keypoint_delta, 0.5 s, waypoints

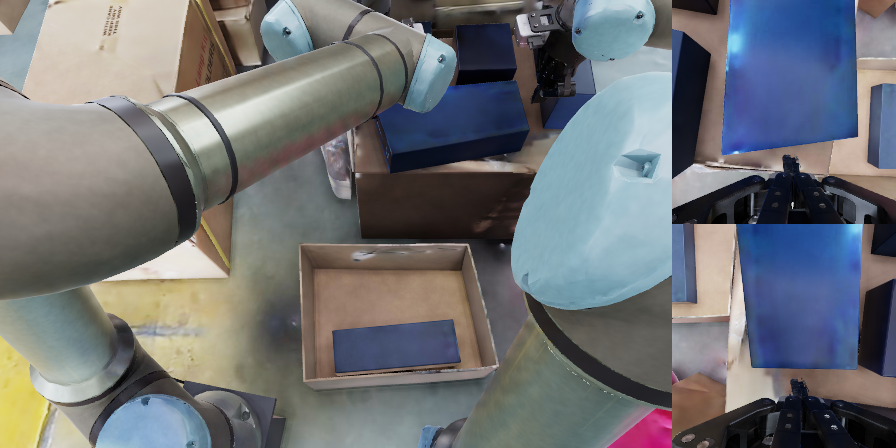R 302 628 519, -3 100 2, -3 -2 100, 0. L 5 631 506, 4 100 -4, 9 -4 -100, 0. Camera 1058, -9 91 41, 100 9 0

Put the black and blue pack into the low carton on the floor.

R496538499499499503499499503 L509537501498501502499501493
